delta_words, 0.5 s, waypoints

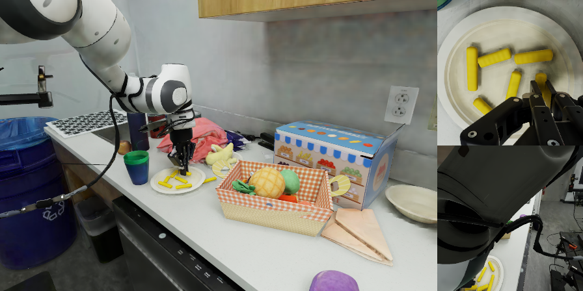R -127 408 775, 0 100 -3, 45 2 89, 11. Camera 432, -1 38 92, 100 3 0

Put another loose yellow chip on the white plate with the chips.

R right 2 down 6 away 6 tipaway 1 open 11
